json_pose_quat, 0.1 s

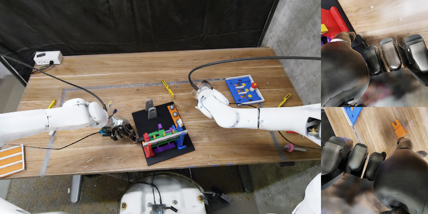R 568 -224 83, 8 -48 -87, -99 -15 -1, 39, tips -21 -141 240, -19 -190 241, 3 -143 142, 23 -147 143, 40 -148 124. L 420 109 36, -57 -47 -67, 65 24 -72, 15, tips -40 154 229, -41 179 230, -19 151 138, 1 153 133, 18 163 120. Camera 34 36 875, 55 -5 -83, -10 -100 0
{"right": {"position": [0.568, -0.224, 0.083], "rotation": [0.163, 0.733, -0.631, 0.195], "gripper": 0.039, "thumb": [-0.021, -0.141, 0.240], "index": [-0.019, -0.190, 0.241], "middle": [0.003, -0.143, 0.142], "ring": [0.023, -0.147, 0.143], "little": [0.040, -0.148, 0.124]}, "left": {"position": [0.420, 0.109, 0.036], "rotation": [0.129, -0.484, -0.776, 0.383], "gripper": 0.015, "thumb": [-0.040, 0.154, 0.229], "index": [-0.041, 0.179, 0.230], "middle": [-0.019, 0.151, 0.138], "ring": [0.001, 0.153, 0.133], "little": [0.018, 0.163, 0.120]}}

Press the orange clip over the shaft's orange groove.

{"right": {"position": [0.564, -0.228, 0.072], "rotation": [0.167, 0.733, -0.631, 0.195], "gripper": 0.042, "thumb": [-0.020, -0.141, 0.240], "index": [-0.019, -0.189, 0.241]}, "left": {"position": [0.425, 0.109, 0.038], "rotation": [0.123, -0.485, -0.778, 0.380], "gripper": 0.000, "thumb": [-0.040, 0.153, 0.229]}}
